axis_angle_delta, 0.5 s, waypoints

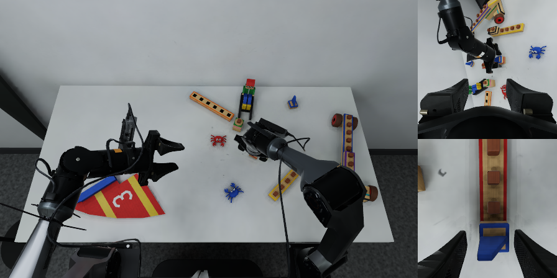R 350 -154 37, 21 -15 -97, -49 -87 2, 52. L 230 92 282, 29 -81 -52, -58 28 -77, 53. Camera -4 14 884, 42 -1 -91, 1 -100 1

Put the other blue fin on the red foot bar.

right position: -0.9 0.8 5.5; rotation: 0.61 0.02 -0.79 5.7; gripper: 5.2
left position: 0.0 0.0 0.0; rotation: 0.60 0.40 -0.69 0.1; gripper: 5.2
